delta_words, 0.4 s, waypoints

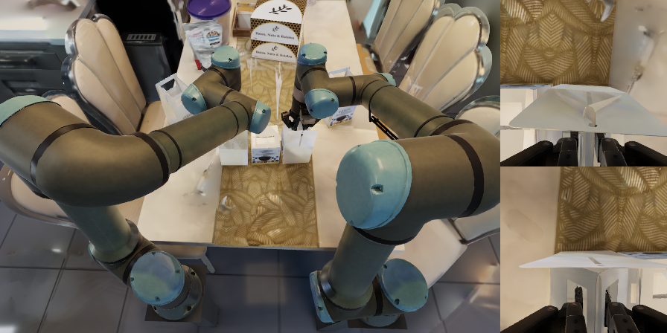R 155 801 650, 0 100 0, -100 0 -5, 21. L -73 803 646, -1 100 0, -100 -1 -4, 19. Camera 942, -1 85 53, 100 2 0

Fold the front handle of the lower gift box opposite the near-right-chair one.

R up 28 tipaway 0 close 1 L up 29 tipaway 0 open 1
